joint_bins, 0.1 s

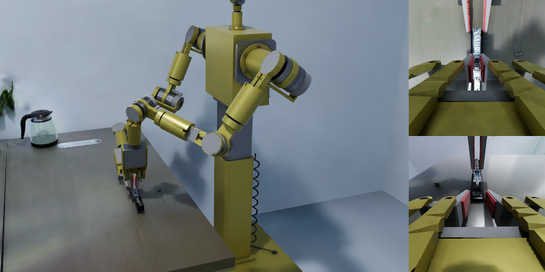R joints -66 91 -134 42 -79 48 -108, 476 34 17, 5 91 -40, 100 -6 0, 28. L joints -124 -94 138 -81 -36 92 41, 481 116 52, -2 -31 -95, -100 6 0, 11. Torso joints 233. Base. Camera 816 1781 872, -33 -88 -34, -94 35 0

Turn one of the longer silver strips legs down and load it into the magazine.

128 128 128 128 128 128 128 51 129 128 128 128 128 128 128 14 128 128 128 128
